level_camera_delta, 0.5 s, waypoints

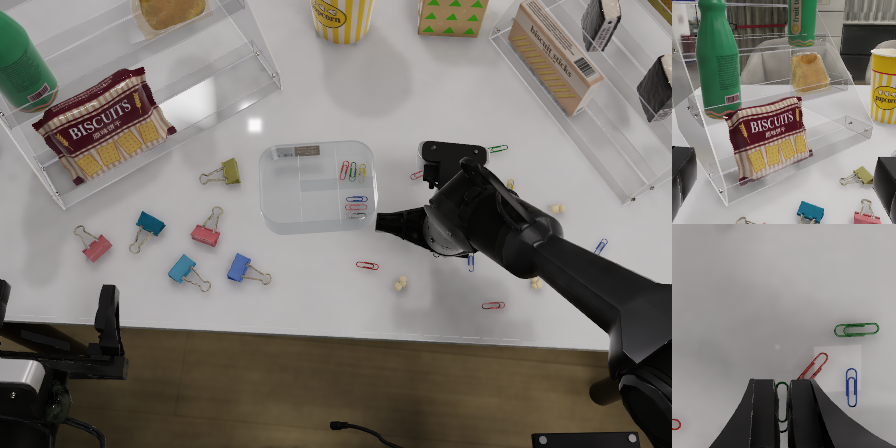R 126 805 292, 3 98 20, 99 0 -12, 4. L -277 672 183, 5 3 100, 100 6 -5, 90. Camera 850, 0 93 36, 100 0 0

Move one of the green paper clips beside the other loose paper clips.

R553511514500499500498
